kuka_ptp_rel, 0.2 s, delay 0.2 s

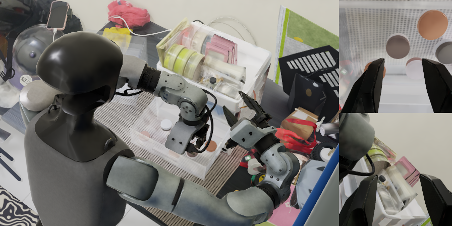R joints -45 -70 49 31 70 -73 59, 300 -162 305, 36 93 13, 64 -34 69, 43. L joints -105 5 -92 35 -1 -14 -75, 259 -82 122, 1 0 -100, -11 99 0, 39. Camera -275 -425 1093, 47 37 -80, 61 -79 0

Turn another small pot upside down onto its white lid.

R: GRIP(43.7)
L: PTP_REL {A1 -0.23, A2 10.35, A3 -0.52, A4 -5.72, A5 3.79, A6 -10.65, A7 2.21}
L: GRIP(42.2)
